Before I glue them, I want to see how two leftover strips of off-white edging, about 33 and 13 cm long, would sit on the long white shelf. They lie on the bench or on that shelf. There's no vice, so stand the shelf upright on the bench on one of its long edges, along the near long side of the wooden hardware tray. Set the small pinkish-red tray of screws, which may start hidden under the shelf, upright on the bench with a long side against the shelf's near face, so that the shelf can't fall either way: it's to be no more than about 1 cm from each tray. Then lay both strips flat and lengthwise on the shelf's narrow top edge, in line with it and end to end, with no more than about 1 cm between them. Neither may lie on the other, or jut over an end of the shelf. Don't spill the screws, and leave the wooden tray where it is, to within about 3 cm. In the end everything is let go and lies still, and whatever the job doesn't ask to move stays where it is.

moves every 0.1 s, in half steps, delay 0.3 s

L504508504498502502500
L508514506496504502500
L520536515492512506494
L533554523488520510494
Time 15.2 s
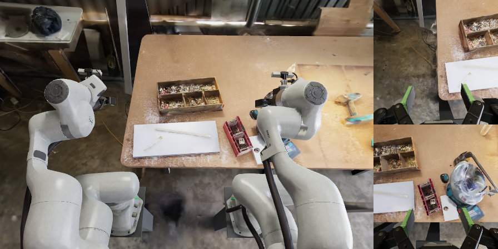C563 R591713379498589546600501502088e579666230 L413712379501588548600499498088e429667230

L553584532480530515487
L567608536477536517493
L577628530473542519486
L579640524471544519492
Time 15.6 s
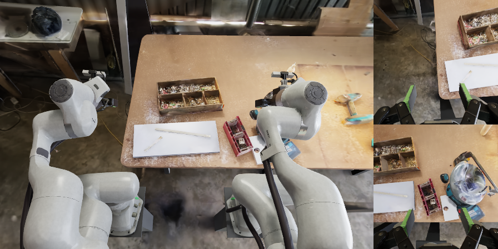C563 R591713379498589546600501502088e579666230 L417719381502590543600502492081e427663234

L580644510473544519484
L580644498475542517491
L578642484474542515484
L577640476476540513492
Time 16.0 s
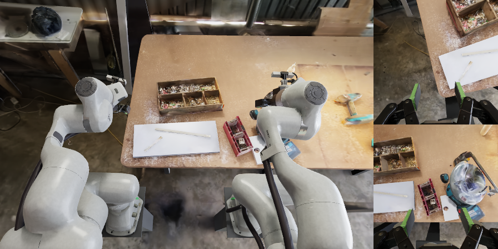C563 R591713379498589546600501502088e579666230 L427736383502595532597506475068e424654245

L577638470478540511485
L579638466478540509491
L577634464478540507485
L577632464478538505492
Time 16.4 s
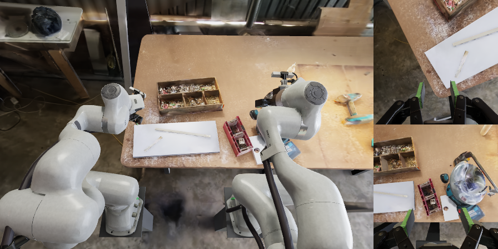C563 R591713379498589546600501502088e579666230 L440761379501598517589507454051e423645264

L567620470480532503493
L561612474482528503500
L549592482486522500500
L542576491488518500500
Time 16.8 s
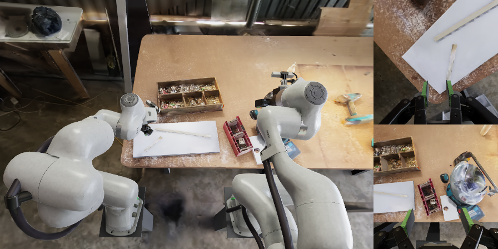C563 R591713379498589546600501502088e579666230 L451780373500600507579505439036e425641282

L530554499492512498500
L522536505496508498500
L516518508498506498500
L514506506
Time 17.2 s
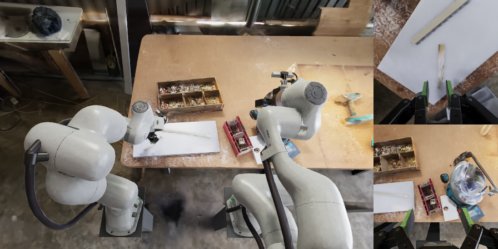C563 R591713379498589546600501502088e579666230 L456793370499600501573502432036e430640298

L512500506
L512498506
L512498504
L512498504
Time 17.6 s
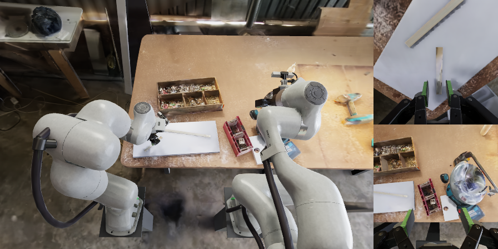C563 R591713379498589546600501502088e579666230 L456796370499600500572501431036e432641303

L510498504
L508500502
L504500500
hold
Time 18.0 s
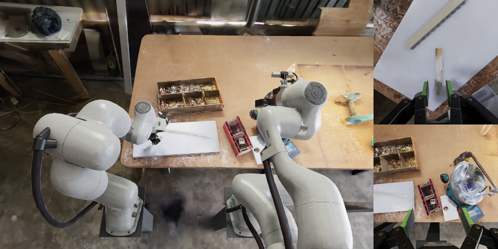C563 R591713379498589546600501502088e579666230 L457796370499600500571501430036e432641303

hold
hold
L500512500
L500520498
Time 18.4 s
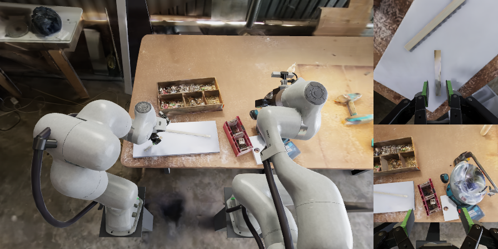C563 R591713379498589546600501502088e579666230 L458796370500600500571500430036e432641304

L500528500
L500534500
L500536500500502500500
L500534500
L500532502
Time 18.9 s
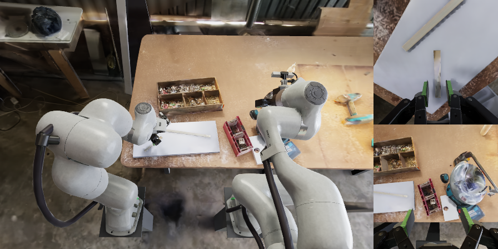C563 R591713379498589546600501502088e579666230 L458798370500600500571500430036e433642307

L500526502
L498520504
L498514504
L498510504
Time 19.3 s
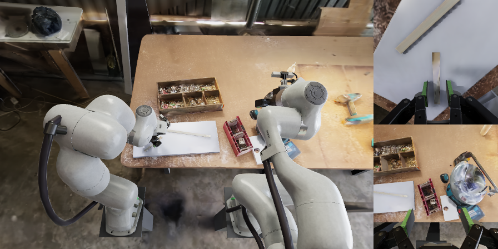C563 R591713379498589546600501502088e579666230 L458803370500600500571500430036e435643312

L498508502
L496508502
L496506502
L496508500
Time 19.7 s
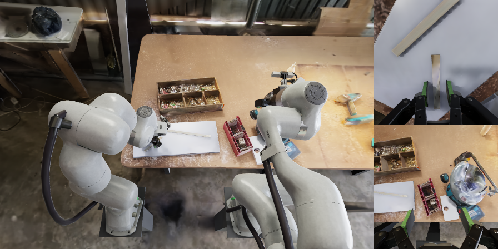C563 R591713379498589546600501502088e579666230 L458805370500600499571499430036e436644315

L496510500
L496508500
L496508500
L496510498
L496510498
L494506498
L494506498
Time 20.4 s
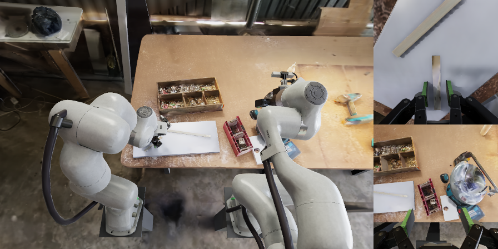C563 R591713379498589546600501502088e579666230 L459805370500600500571500429036e436644316

L494506498
L494504498
L494504498
L494504498
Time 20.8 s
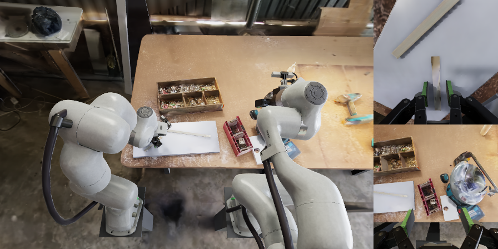C563 R591713379498589546600501502088e579666230 L459805370500600500570500428036e436644316

L494502498
L494502498
L494502498
L494502498
L494500498500498500493
L494500498500498500493
L494498498500498500485
L494496494498498502491
L494496494498498502471
L494496492498498502478
L494496492498498502480
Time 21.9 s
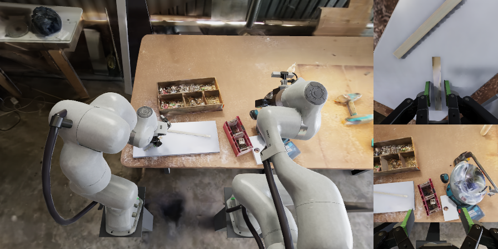C563 R591713379498589546600501502088e579666230 L459805371500600501570500429022e436644316

L494498492498498502487
L494496492498498502487
L494498492498498502487
L500500500500500500490
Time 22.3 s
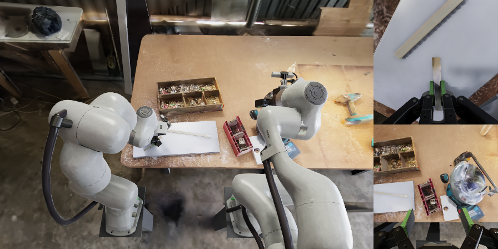C563 R591713379498589546600501502088e579666230 L459805371500600501570500428013e436644316

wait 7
R492506502498496498500 L500492500
R486512504498494496500 L500482500
R464528511494484492500 L498456500500498500490
R447544518492476488500 L496428500500494500490
R419566526487464482490 L488386504502482500490
R401584533485456478490 L480350507504470498490
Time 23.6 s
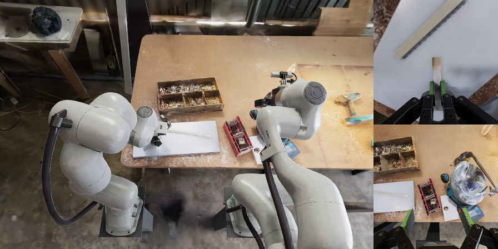C563 R590714379498589545600501504088e580665231 L459805371500600500570500428013e435644314

R387600535483450477485 L468322509506454498490
R381608536481446477494 L456310507506442496490
R379612532481444477488 L448308506508436496490
R377612530481444479493 L444314504506432496490
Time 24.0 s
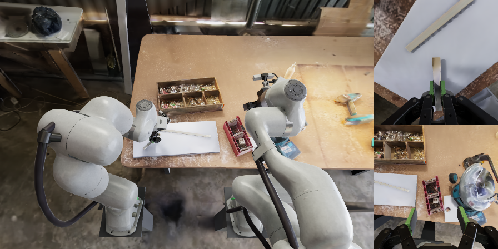C563 R576724382498592539597493523078e584659238 L457791372498600497577500436013e431641300

R377612528481446481488 L446320504506432496490
R377610526481446481494 L448326506506434496490
R377608524481446483489 L452334507506440496490
R375606526481444483494 L454342507504444494490
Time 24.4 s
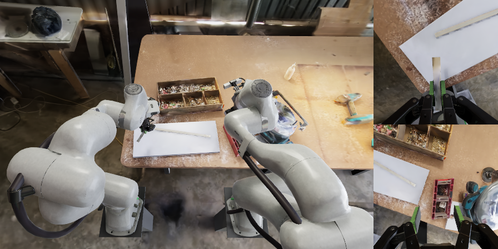C563 R556741385498595530586487549066e586649254 L448765374498600498594502465013e425641276

R373608526482444485488 L460358505504450494490
R371610526482444487493 L466374505502456494490
R371612526482442489488 L476396503502462494490
R369614524480442489494 L482412503502468494490
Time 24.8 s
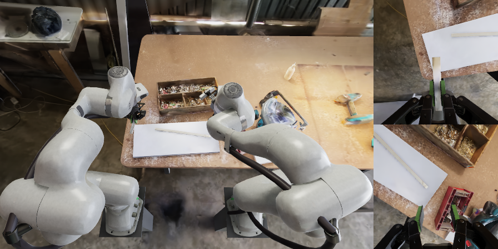C563 R537758385498598521569486571054e581642275 L439743376497600499600503493013e425645263

R373612524480442491491 L490434500502476494490
R375610524482444493500 L496450496502482494490
R389602525484448494500 L502466494502488494490
R401596523486454496500 L506474494502492494490
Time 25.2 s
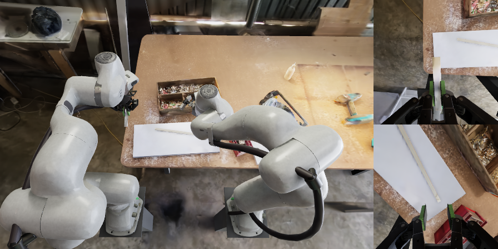C563 R521772385499599512548490587042e573641296 L434731378498600499600503508013e426646260

R425582522490464496500 L510480492502496494490
R441568520492470498500 L510482492504496494490
R463550517496480498500 L510482492504496494490
R476534515500486500500 L510482492504496494490
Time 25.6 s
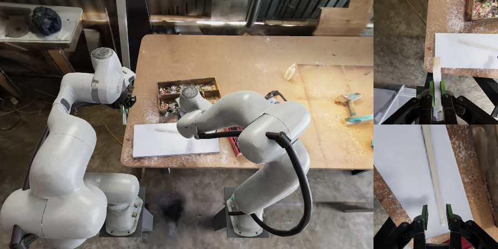C563 R503789386500600502523499597038e562646317 L433728378498600499599503513013e426646260

R486516512502490500500 L508482492
R492504510502492500500 L504486494
R496498508502494500500 L502492496
R496496508
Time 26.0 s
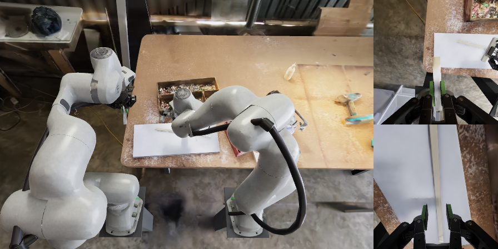C563 R499796387500600499517501599038e557650325 L434727378499600499599501514013e427646260

R496498508
R496498508 L500506500
R498498506 L500506500
R498500504 L500506500
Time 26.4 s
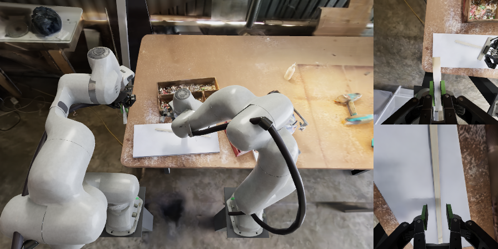C563 R499796387500600499516501599038e557651325 L434725377500600501599499515013e427647257

L500506500
L500506500
L500506502
L500504502
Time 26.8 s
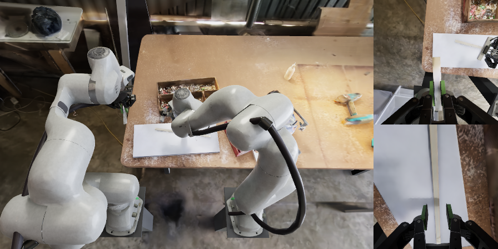C563 R498796388500600500514500599038e557651325 L434725377500600500599500515013e427647257

hold
hold
L500500504
L500500504
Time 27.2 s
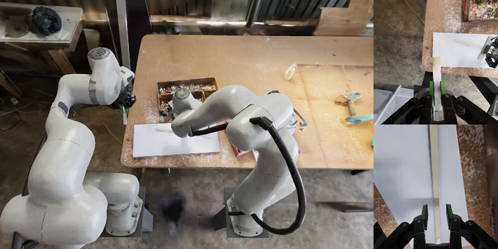C563 R498796388500600500514500599038e557651325 L434726377500600500599500515013e427647257

L500500504
L500500504
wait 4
R502510500
R502522498
R502522498
R502526498
R504526500
R504524502
R504518502
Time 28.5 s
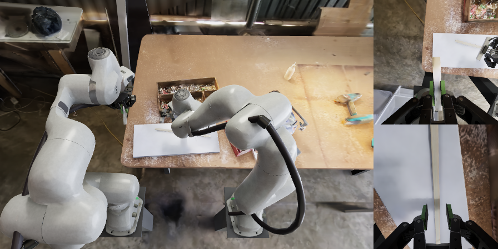C563 R498798388500600500513500599038e556652327 L434726377500600500599500515013e427647258

R502518502
R502516502
R500512502
R500512502
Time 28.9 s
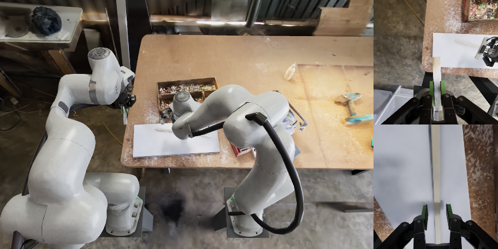C563 R499801388500600499513501599038e555653329 L434726377500600500599500515013e427647258

R500512502
R500510502
R500506502
R500504502
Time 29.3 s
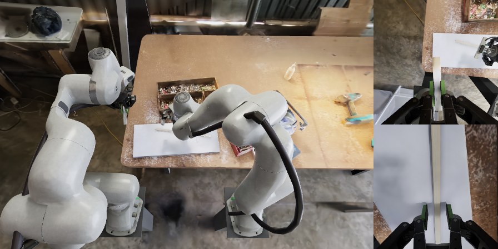C563 R499803388499600499512501599038e554654330 L434726377500600500599500515013e427647258

hold
hold
R500502502502504500482
R500502500500504500482
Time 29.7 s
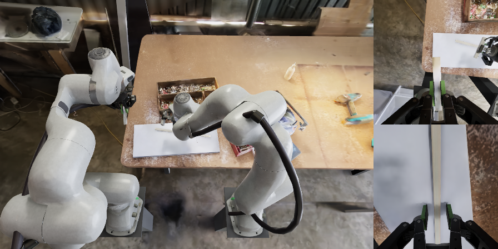C563 R499804388499600499512501599038e554655331 L434726377500600500599500515013e427647258

R500502500500502500463
R500500498500502500477
R500500500500502500480
R500498500500500500488
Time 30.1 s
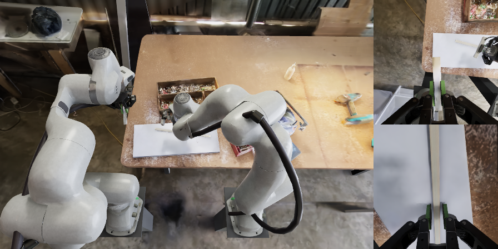C563 R499804388500600500513500599020e554655331 L434726377500600500599500515013e427647258

R500498500500500500488
R500498500500500500488
R500488500
R500478500
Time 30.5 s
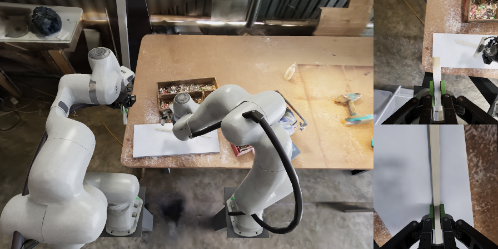C563 R499804388500600500514500599013e554655331 L434726377500600500599500515013e427647258

R508448504
R516422506500502498490
R549392523498510498490
R577370538498518500490
R608372557498528502490
R626382568498532502490
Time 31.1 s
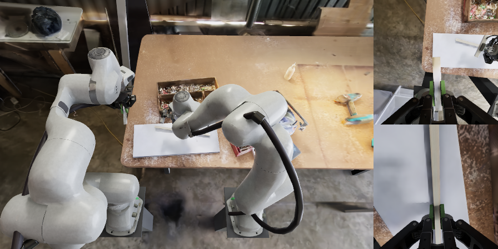C563 R499799391500600501516499599013e556653328 L434726377500600500599500515013e427647258

R634406576496540502490
R633426582496544504490
R625444590494552504490
R617456596494558506490
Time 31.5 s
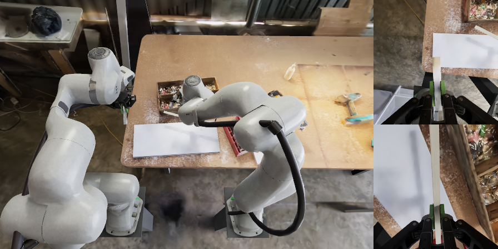C563 R514784402502600502530497595013e563648322 L434726377500600500599500515013e427647258

R611466603494564506490
R605480611496566506490
R602498617494568506490
R598512621494568506490
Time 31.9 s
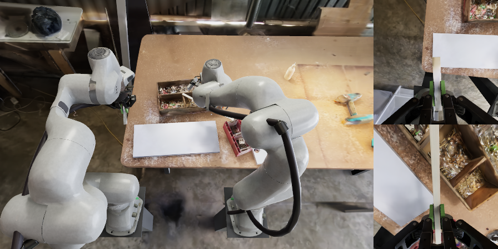C563 R538774420502600503558497581013e569647323 L434726377500600500599500515013e427647258

R596528625494566508490
R596540627494562508490
R592558621494554508490
R588574617494548508490
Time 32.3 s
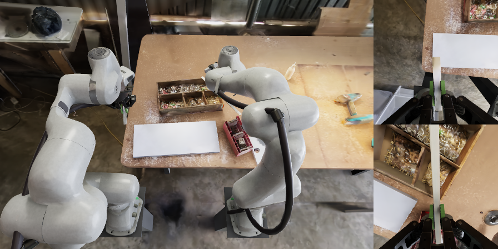C563 R557773437503600503583496556013e572652332 L434726377500600500599500515013e427647258

R571588600496536508490
R557596586496528508490
R536594567496518508490
R522588553498512508490
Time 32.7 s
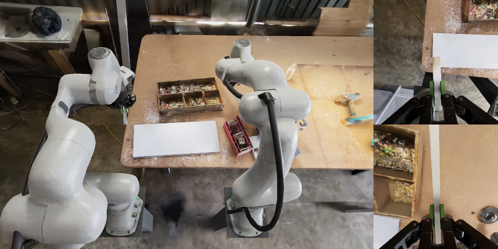C563 R573783454503600502594496533013e573663346 L434726377500600500599500515013e427647258

R509574540498508508490
R501562528500504508490
R495542518500504508490
R492526512500504510490
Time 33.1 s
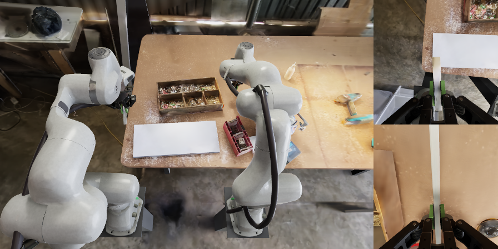C563 R580798461504600500596496526013e575674357 L434726377500600500599500515013e427647258

R490510510500504510490
R490500508500504510490
R490496506500502510490
R490496504500502510490
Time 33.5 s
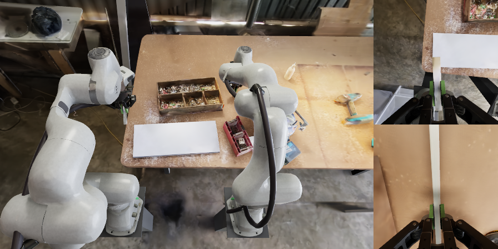C563 R581804463504600500597496526013e575679360 L434726377500600500599500515013e427647258

R490498504500502510490
R490498502500502510490
R492498502500500508490
R494498500
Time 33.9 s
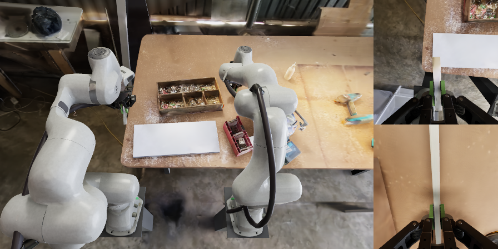C563 R581804464503600500597497525013e575679360 L434726377500600500599500515013e427647258

R496500500
hold
hold
hold
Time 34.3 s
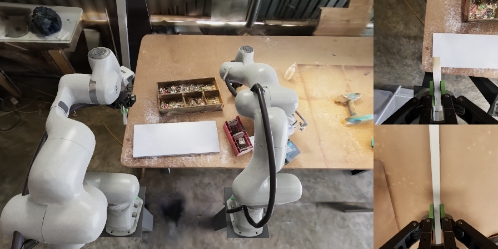C563 R580804464500600500597500524013e576679360 L434726377500600500599500515013e427647258

hold
hold
hold
R500506498
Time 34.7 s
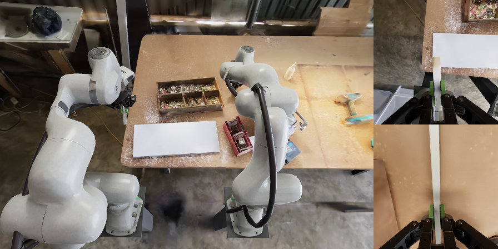C563 R580804464500600500597500525013e576679360 L434726377500600500599500515013e427647258

R500512498
R500518500
R500516500
R500516502
R500514504
R500512506
R500512506
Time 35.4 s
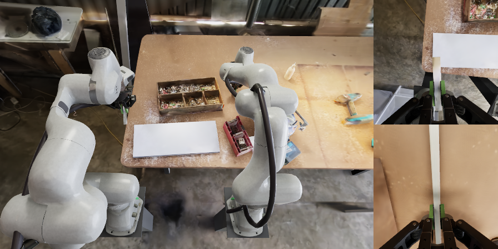C563 R580806463500600499597500525013e576680361 L434726377500600500599500515013e427647258

R500510508
R500506508
R500504506
R500504506
